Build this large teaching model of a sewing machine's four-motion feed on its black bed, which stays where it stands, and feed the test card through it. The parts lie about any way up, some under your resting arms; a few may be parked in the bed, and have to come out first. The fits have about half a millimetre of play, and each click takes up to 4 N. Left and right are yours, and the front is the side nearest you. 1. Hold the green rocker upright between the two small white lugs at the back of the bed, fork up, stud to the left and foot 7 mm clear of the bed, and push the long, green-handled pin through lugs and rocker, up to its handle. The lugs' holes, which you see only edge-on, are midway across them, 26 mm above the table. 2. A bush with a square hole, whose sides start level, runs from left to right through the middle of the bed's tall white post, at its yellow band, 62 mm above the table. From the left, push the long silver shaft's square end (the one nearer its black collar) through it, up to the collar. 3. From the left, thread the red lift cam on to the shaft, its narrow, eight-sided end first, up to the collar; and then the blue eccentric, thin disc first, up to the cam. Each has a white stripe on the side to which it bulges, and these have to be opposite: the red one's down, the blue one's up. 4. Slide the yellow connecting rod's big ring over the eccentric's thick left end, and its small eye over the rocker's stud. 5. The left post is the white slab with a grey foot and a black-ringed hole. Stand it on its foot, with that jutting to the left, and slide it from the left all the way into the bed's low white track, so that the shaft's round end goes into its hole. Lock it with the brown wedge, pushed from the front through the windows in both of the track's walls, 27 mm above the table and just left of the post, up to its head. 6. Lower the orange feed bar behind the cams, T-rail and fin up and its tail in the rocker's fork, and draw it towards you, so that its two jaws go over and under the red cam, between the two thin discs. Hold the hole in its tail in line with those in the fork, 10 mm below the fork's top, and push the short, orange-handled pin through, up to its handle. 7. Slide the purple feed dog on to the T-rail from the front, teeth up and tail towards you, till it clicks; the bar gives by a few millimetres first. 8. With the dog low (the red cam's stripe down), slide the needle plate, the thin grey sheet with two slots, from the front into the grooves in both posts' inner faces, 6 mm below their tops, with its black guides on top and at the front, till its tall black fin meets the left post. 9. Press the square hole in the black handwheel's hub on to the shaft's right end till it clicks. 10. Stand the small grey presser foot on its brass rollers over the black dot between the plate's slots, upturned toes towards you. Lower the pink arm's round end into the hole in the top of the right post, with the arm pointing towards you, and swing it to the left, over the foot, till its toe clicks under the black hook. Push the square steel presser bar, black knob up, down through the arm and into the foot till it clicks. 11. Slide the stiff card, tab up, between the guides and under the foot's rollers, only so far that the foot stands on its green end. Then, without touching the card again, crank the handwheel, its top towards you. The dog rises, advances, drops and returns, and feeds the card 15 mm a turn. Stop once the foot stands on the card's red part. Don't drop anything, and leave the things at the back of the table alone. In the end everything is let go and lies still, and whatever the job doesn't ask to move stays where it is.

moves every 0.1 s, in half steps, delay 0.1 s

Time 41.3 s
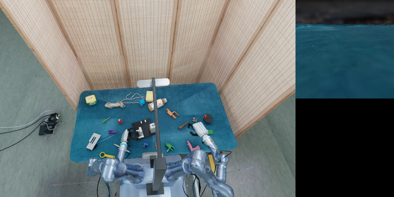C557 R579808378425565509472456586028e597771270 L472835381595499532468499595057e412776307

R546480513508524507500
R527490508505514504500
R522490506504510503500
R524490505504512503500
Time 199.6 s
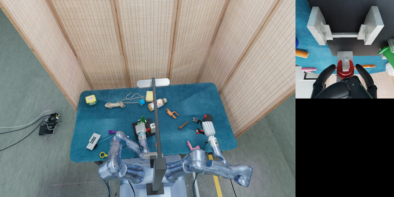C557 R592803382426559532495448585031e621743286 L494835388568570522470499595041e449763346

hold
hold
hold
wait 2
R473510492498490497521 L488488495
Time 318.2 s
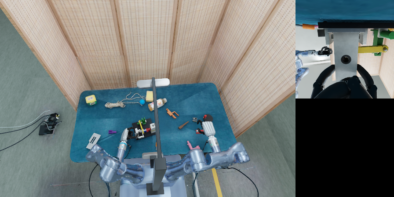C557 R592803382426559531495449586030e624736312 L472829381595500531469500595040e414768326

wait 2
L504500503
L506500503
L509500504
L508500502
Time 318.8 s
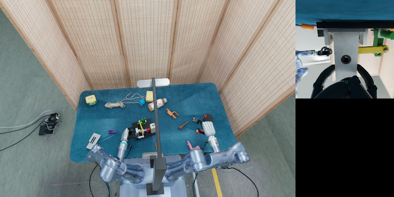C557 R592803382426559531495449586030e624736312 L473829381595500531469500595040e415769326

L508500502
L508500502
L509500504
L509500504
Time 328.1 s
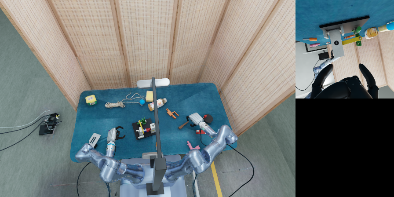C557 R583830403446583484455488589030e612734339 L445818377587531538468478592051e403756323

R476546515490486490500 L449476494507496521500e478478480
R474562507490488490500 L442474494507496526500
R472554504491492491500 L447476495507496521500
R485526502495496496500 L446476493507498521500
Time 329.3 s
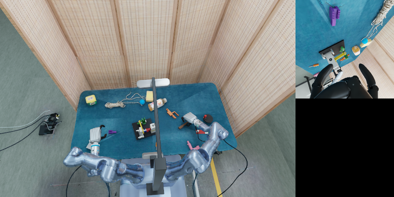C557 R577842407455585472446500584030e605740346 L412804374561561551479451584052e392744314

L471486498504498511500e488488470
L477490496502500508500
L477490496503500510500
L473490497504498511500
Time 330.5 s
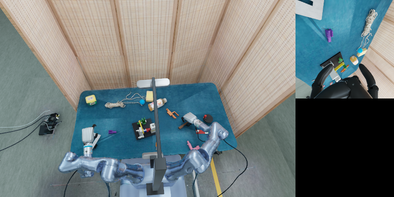C557 R577842406455585472446500584030e605740346 L399798373546568556487442581052e389739306

Le499502489
Le499502489
hold
hold
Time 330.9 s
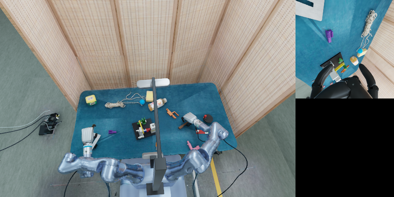C557 R577842406455585472446500584030e604740346 L398798373546569556487443581052e389739305

hold
R497506499
R494510497
R494512497
R495512498
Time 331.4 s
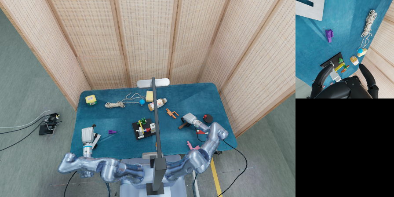C557 R576843406456585472446500584030e604741346 L399798372546569556487443581052e389738305

R496510500
R493510499
R493510499
R495512498
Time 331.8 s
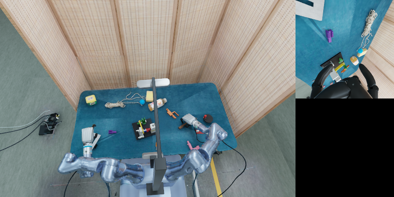C557 R575845405456585472446500584030e604743346 L399798372546569556487443581052e389738305

R495512498
R496508500
R496508500
R496510500
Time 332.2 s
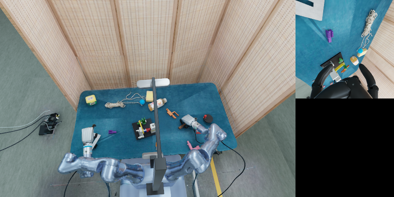C557 R574847404455585472446500584030e603745346 L399798372546569556487443581052e389738305

R496508500
hold
hold
hold
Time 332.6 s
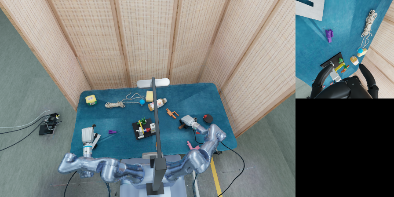C557 R574849404455585472446500584030e603746346 L399798372546569556487443581052e389738305

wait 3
R500500500500500500467
R500500500500500500467
R500500500500500500492
R500500500500500500491
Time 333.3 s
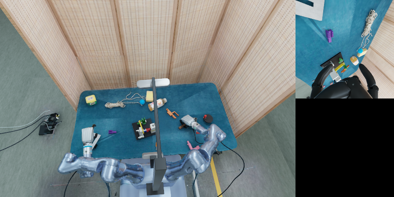C557 R574849404455585472446500584013e603746346 L399798372546569556487443581052e389738305

R500500500500500500491
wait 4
R500480500 L526492511503506489484
R500462500 L555484520506514478484
R501460506 L554484518504514479492
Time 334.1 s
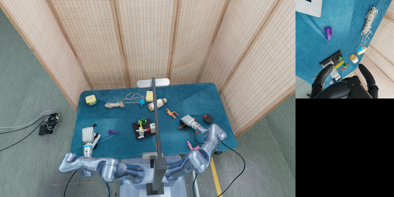C557 R573847403455585471446500584013e604744346 L402797374551565556487442581046e389738305

R496450505 L551486518504512479500
R489436501500500504491 L557482521505514476500
R492436507 L554484518504514479500
R476446506505500509491 L550488516503512480500
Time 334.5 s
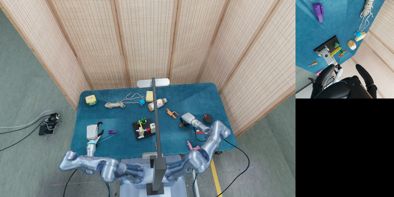C557 R572836404454584472446499584013e606734346 L412794377566555552485442580042e390739308

R455450505506502515491 L551486518504512479500
R445448503505502518491 L556484519504514479500
R466464505504500511491 L536490512504510486500
R466464505504500511491 L536490512503510485500
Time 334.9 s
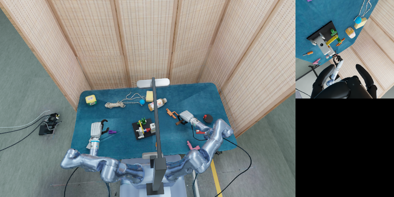C557 R563826404445580475448491585013e607729346 L422790381577543547484441580042e391740311

R456456504504502516491 L544488514504512482500
R444446506506502519491 L554486518504514479500
R466466505504502511491 L536492512503508485500
R465466503504500511491 L536490512502508487500
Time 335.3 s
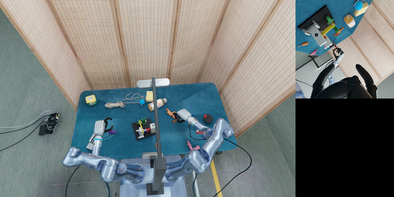C557 R554818405437574477450483585013e607727346 L430788383585532542483442579042e392742314

R456456504505502513491 L545486516504512482500
R446446505507502517491 L554484518504514477500e509518511
R465464503504502511491 L536492512504508486500e506514503
R465466503504500511491 L535492510504508486500
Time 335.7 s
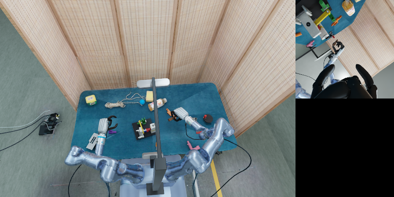C557 R547811405430569480453477585013e607726346 L438786386591522536482442579042e393744316

R455456505504502516491 L544488514503512480500
R444446506506502519491 L555484517504514479500
R465466503505500513491 L536490512502508487500
R464466502504500511491 L536490512503510485500
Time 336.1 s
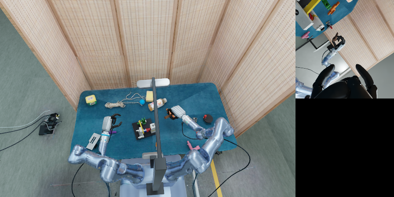C557 R538803406423562483456470585013e606725346 L446783389595510530481442579042e396747319

R454458500504502516491 L544486514503512480500
R442446502506502519491 L555486517504512479500
R464466502502500512491 L536492512504508486500
R463466503502500512491 L535492513504508486500
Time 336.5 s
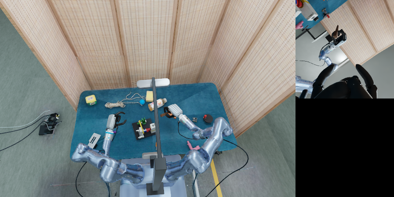C557 R529795406417554485461463584013e605726347 L454781391597497523480443579042e399751322

R455458502506502515491 L543488515504512482500
R441446501506502519491 L555486517504514477500
R464466502502500512491 L536492512502508487500
R464466502502500512491 L536490512502508487500
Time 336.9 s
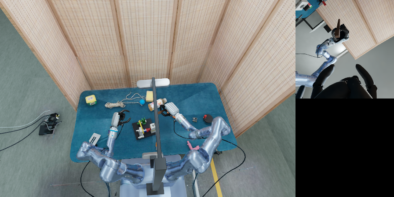C557 R520787406412545487466456583013e603729349 L463778394598484515479443580042e404756326

R455458502504502516491 L543486515504510482500
R441446501506502519491 L554486518504514477500
R463466500504500511491 L535492513501508486500
R463466500502500512491 L535492513502508487500
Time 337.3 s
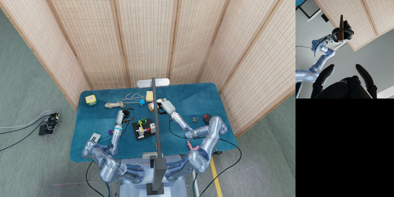C557 R512779407408537489471451582013e601731351 L470776397596473508478444580042e409759330

R455460502504502516491 L543488515504510482500
R447452500505500518491 L549488514504512482500
R463466500502500512491 L535492510503508485500
R482482501501500506491 L533490509503506489500
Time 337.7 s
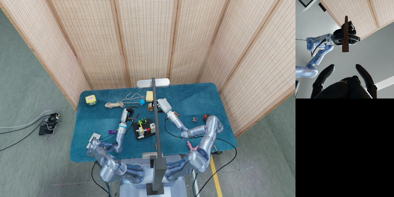C557 R504772407405528491476447581013e597734354 L478773399593463500477445580042e415763333

R496496500 L533490507501506490500
L531490506500506491500
L524494505501504493500
L518494504
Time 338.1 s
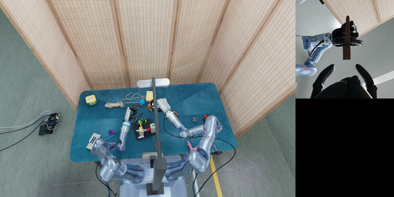C557 R503771407404526491477446581013e596734354 L484771401590457496477445580042e420765335

L515494503500502496500
L514494504
L515496503500502496500
L515496503500502496500
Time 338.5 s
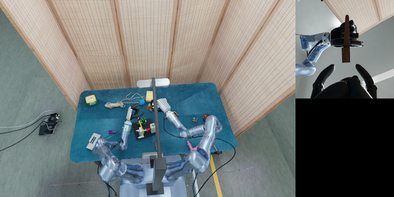C557 R503771407404526491477446581013e596734354 L487770401589455495477445580042e422766335

L513496502
L505498502
hold
hold
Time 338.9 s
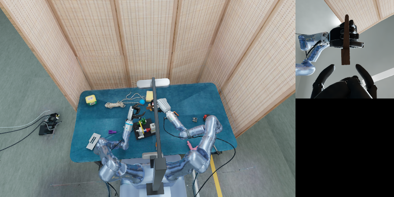C557 R503771407404526491477446581013e596734354 L488769402588454494477445581041e423766336

hold
L507498501
L513496499
L516494500
L514494501
L513494499
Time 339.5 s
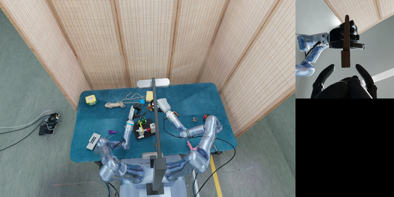C557 R503771407404526491477446581013e596734354 L491768402588454494477445581041e424766337

L509496500
L511496499
L512496500
L516494500
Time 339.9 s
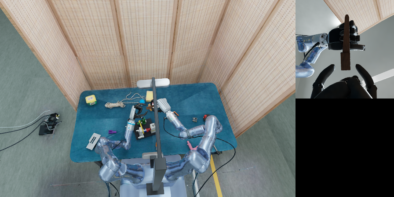C557 R503771407404526491477446581013e596734354 L493768402588454494477445581041e425766337

L514494501
L513494499
L513494499
L515494498
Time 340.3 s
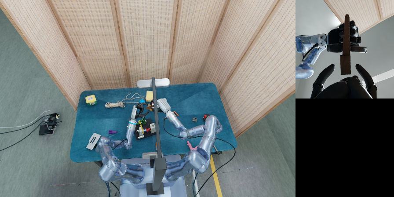C557 R503771407404526491477446581013e596734354 L495767402588454494477445580041e426766338

L513494499
L506496499
hold
hold
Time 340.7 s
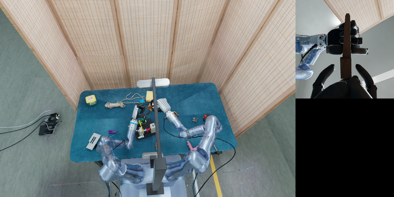C557 R503771407404526491477446581013e596734354 L497766402588453494477446581041e427766338

hold
hold
L498500501500502500461
L500500500500502500461
L500502500500500500486
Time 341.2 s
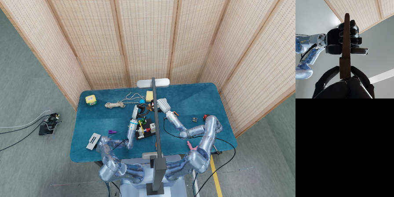C557 R502771407404527490477446581013e596734354 L497765402588453494477446581019e427765339

L500502500500500500486
L500502500500500500486
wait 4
R500498500500502500524
R500498500500502500524
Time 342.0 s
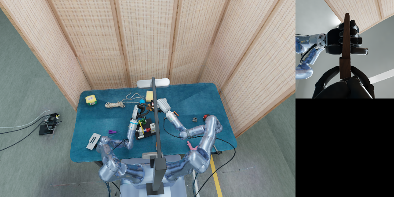C557 R502771407404527491477446581014e596734354 L497766402588453494477446581019e427765338

R500498500500500500515
R496504497
R496504497
R498504497
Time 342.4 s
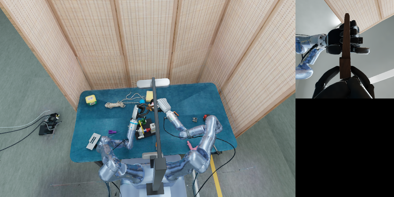C557 R503770408404526492478446581027e596734354 L497766402588453494477446581019e427766338

R497502495
R497504495
R497504495
R498504497
R498504497
R498504497
R498504497
R497504495
R498504497
R498502497
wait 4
R527494503
R556486506
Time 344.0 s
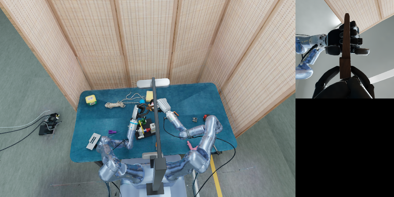C557 R504770407404526490477446581027e598733353 L497766402588453494477446581019e427766338

R574494502503504496500
R573508491502506495500
R568512490500506496500
R564516487501508493500
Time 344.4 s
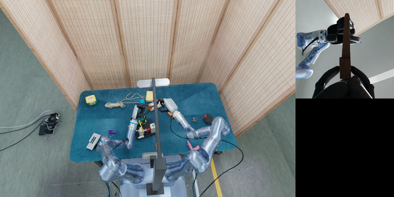C557 R517770407404528493478446582027e604728348 L497766402588453494477446581019e427766338

R563524481501510490500
R565528477501510490500
R545518486502508495500
R543518487500508496500 L500512491505500509490
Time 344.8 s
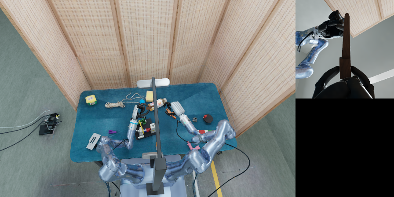C557 R529774403406534499480447582027e610727342 L497766402588453494477446581019e427766338

R551524481501508493500 L499524482508502518490
R566530479501510490500 L496530477510502522490
R542518486502508495500 L494518485507500517490
R545518486502508495500 L495518487507500517490
